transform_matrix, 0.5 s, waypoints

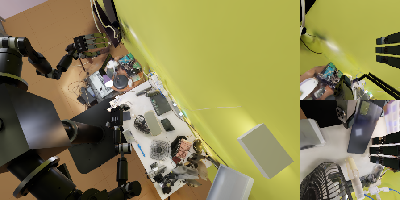R 271 -54 20, 31 -30 -90, -85 -52 -11, 85, tips -110 -52 139, -139 -147 131, -114 -168 137, -89 -187 130. L 416 444 295, 78 2 -63, 63 -1 78, 114, tips -112 41 144, -161 174 130, -136 197 129, -109 216 121. Camera 393 -329 1278, 13 22 -97, 85 -52 0
right matrix: 0.434 -0.846 0.308 0.271 -0.798 -0.521 -0.305 -0.054 0.418 -0.114 -0.901 0.020; gripper: 0.085; thumb: -0.110 -0.052 0.139; index: -0.139 -0.147 0.131; middle: -0.114 -0.168 0.137; ring: -0.089 -0.187 0.130
left matrix: -0.012 0.631 0.775 0.416 1.000 -0.007 0.021 0.444 0.018 0.775 -0.631 0.295; gripper: 0.114; thumb: -0.112 0.041 0.144; index: -0.161 0.174 0.130; middle: -0.136 0.197 0.129; ring: -0.109 0.216 0.121

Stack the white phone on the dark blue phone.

right matrix: 0.435 -0.847 0.307 0.270 -0.797 -0.520 -0.307 -0.059 0.420 -0.111 -0.901 0.046; gripper: 0.090; thumb: -0.110 -0.050 0.140; index: -0.143 -0.151 0.131; middle: -0.116 -0.171 0.136; ring: -0.091 -0.191 0.129
left matrix: -0.011 0.631 0.776 0.417 1.000 -0.008 0.021 0.443 0.019 0.776 -0.631 0.297; middle: -0.135 0.196 0.130; ring: -0.109 0.215 0.122
